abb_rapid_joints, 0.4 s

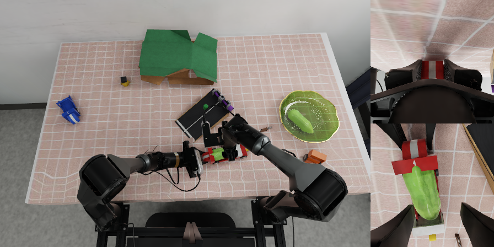R joints 37 87 -57 -5 61 -55, 226 -146 92, 6 -5 -100, 100 8 5, 61. L joints -46 108 -36 48 -39 -22, 193 -63 27, 13 -81 -58, 99 15 0, 32. Camera -6 1 915, 37 0 -93, -4 -100 -2
T_ROB_R: MoveAbsJ [37.2,87.1,-56.9,-5.4,61.2,-54.9], vmax, fine, tool0;
T_ROB_R: g_MoveTo 61.3;
T_ROB_L: MoveAbsJ [-45.9,107.7,-36.1,48.1,-39.1,-21.5], vmax, fine, tool0;
T_ROB_L: g_MoveTo 31.9;

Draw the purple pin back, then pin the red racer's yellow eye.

T_ROB_R: MoveAbsJ [21.3,83.4,-58.5,8.4,58.3,-66.5], vmax, fine, tool0;
T_ROB_R: g_MoveTo 52.3;
T_ROB_L: MoveAbsJ [-45.9,107.9,-35.7,47.7,-39.6,-20.9], vmax, fine, tool0;
T_ROB_L: g_MoveTo 0.0;
